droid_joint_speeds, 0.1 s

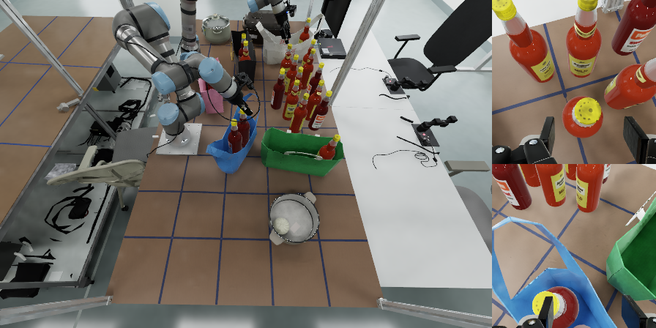R joints 43 -116 118 -99 -59 -77, 423 -429 330, 42 28 -86, 53 -85 -2, 65. L joints -88 -102 -93 -48 81 17, 684 224 315, 45 -14 -88, -29 -96 0, 65. Camera 425 -1127 1007, 0 50 -86, 100 2 1

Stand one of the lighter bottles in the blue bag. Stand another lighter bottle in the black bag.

[0.67, 0.63, -0.62, -0.10, -0.36, 0.81, 0.25, 0.00, 0.00, 0.00, 0.00, 0.00, 0.01, 0.24]
